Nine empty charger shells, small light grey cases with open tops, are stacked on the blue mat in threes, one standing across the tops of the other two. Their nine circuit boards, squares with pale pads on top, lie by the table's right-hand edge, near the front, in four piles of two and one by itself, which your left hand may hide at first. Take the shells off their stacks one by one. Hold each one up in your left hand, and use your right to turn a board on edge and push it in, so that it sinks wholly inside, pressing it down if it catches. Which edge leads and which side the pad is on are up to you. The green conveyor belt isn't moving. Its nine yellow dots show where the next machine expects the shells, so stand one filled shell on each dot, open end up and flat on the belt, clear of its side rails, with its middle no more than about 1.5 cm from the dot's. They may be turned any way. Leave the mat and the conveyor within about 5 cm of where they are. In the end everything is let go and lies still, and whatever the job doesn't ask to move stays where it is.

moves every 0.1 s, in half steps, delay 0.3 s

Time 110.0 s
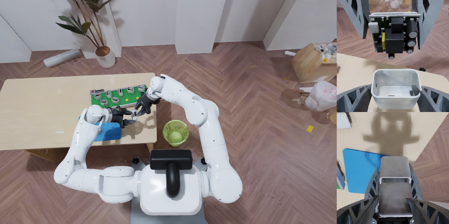C563 R448753377440577477534499406037e535675338 L445769376573564525532501405046e390721281

R495500497e507506503
Re507506503
R496496498
hold
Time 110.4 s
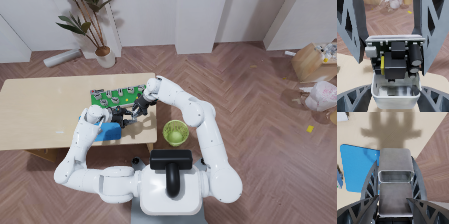C563 R445754376441577477535499406037e532676337 L445769376573564525532501405046e390721281

hold
hold
hold
R502498501500504500500
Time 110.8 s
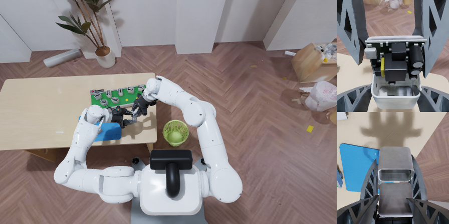C563 R445754376440577477535499406037e533677338 L445770375573564525532501405046e390721281

R504498500
R504504497500504500500
R501510498
R501518498
R500526500
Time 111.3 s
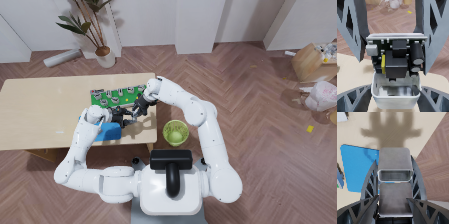C563 R445754376440577478533499406037e534676338 L445770375573564525532501405046e390721281

R500530500
R500528500
R500518500
R500512500
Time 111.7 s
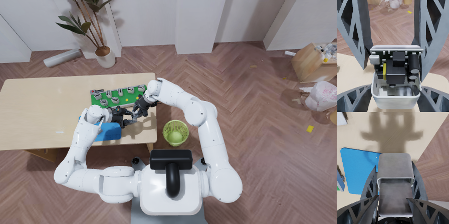C563 R445757376439577479532499405037e534677338 L445770375573564525532501405046e390721281

R498506499e507510503
R498504499e507510503
hold
hold
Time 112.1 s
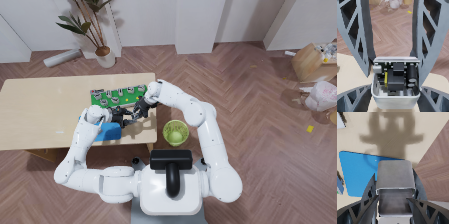C563 R445760376440577479532499405037e534679338 L445770375573564525532501405046e390721281

hold
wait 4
R502502501500500500514
R502502501500500500513
R502498501500500500508
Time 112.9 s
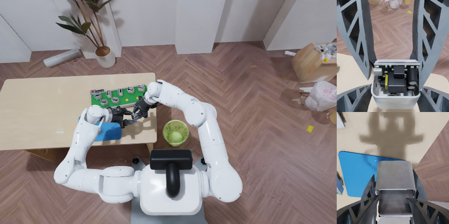C563 R445760376439577479532499405037e535680339 L445770375573564525532501405046e390721281

R502496501
R515472505496508500500
R527448508492514498500
R520458509478542496500 L500500500500490500500
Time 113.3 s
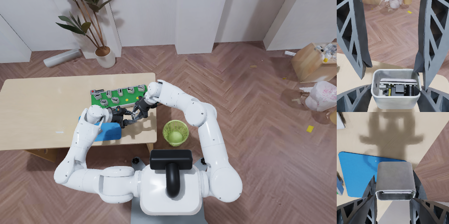C563 R445760376439577479532499405048e536680339 L445770375573564525532501405046e390721281

R507480503464568496500 L499500502500482500500
R508502493451584496500 L496500500497462501500
R512508494443594499500 L493502506497444501500
R518520491440596505500 L484516524497436501500
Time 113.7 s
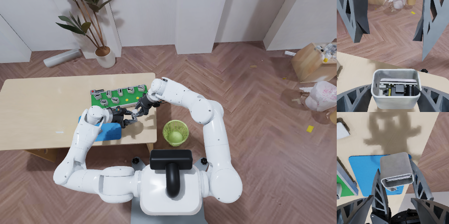C563 R449754379436576485508487401048e543675339 L445770376571564528536501407046e389721279

R523530489438596508500 L477524549498432499500
R525534490439594513505 L465528583501428498500
R524534491439594515505 L456530606501428498500
R526536492439594522500 L454530620502438496500
